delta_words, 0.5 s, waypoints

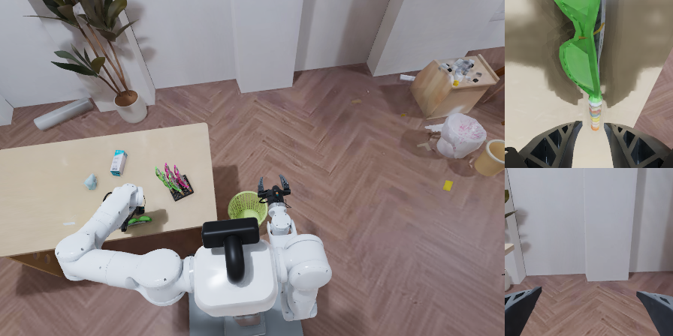R 65 1250 681, -13 13 98, 99 4 12, 85. L -618 1284 476, -45 88 -12, 26 0 -97, 26. Camera 1326, -2 86 51, 100 2 0

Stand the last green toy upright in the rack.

L left 2 down 28 near 3 tipaway 0 open 1
